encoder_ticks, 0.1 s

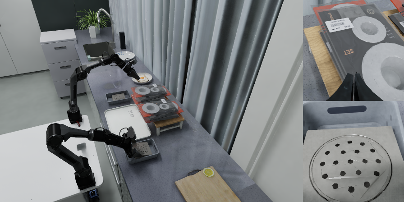R joints 1 68 -32 -15 14 22, 304 -302 65, 72 -6 -69, -8 -100 0, 100. L joints 2 105 -111 -36 61 25, 494 194 232, 62 -49 -62, -44 -86 25, 0. Camera 84 -1063 977, 31 75 -59, 92 -38 0
2063,2819,1684,1882,2205,2296,100,2074,3248,784,1640,2741,2332,0

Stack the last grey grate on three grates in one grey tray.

2068,2815,1686,1860,2202,2314,86,2074,3248,784,1640,2742,2332,0
